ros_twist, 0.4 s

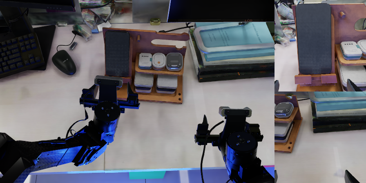R 296 -259 136, 91 -2 -42, -3 -100 0, 86. L 423 43 122, 97 -11 -23, -12 -99 -1, 87. Camera -14 -13 854, 49 -2 -87, -3 -100 1

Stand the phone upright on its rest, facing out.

right_twist: {linear: {x: 0.000, y: 0.000, z: 0.000}, angular: {x: 0.00, y: 0.00, z: 0.00}}
right_gripper: {position: 0.088}
left_twist: {linear: {x: -0.042, y: 0.001, z: 0.002}, angular: {x: 0.00, y: 0.00, z: 0.00}}
left_gripper: {position: 0.088}
